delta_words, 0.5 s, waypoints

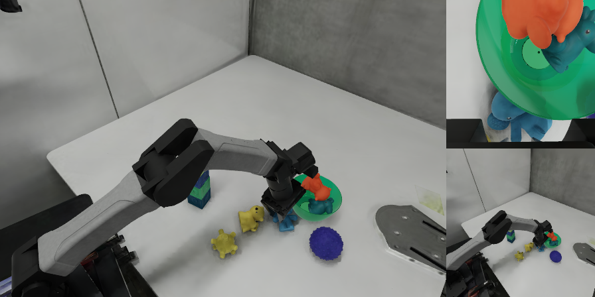R 156 673 428, 31 94 14, 66 -11 -74, 28. Camera 718, 0 69 73, 100 0 0

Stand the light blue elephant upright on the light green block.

R left 4 down 17 tipnear 1 tipleft 1 close 28
